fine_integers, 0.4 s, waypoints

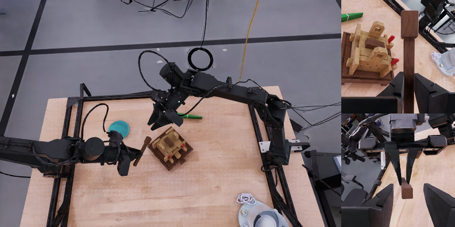R 82 50 283, -60 71 -37, 75 35 -55, 30. L 4 108 211, 11 -87 -47, -75 -39 54, 11. Camera -231 -5 996, 44 -1 -90, -6 -100 -1
8167,5012,28259,-13312,-14231,-1526,2951,365,10820,21087,19633,-8114,6358,1064

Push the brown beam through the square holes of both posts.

8167,5012,28259,-13318,-14229,-1517,2979,1496,10759,23099,18957,-7661,6916,0
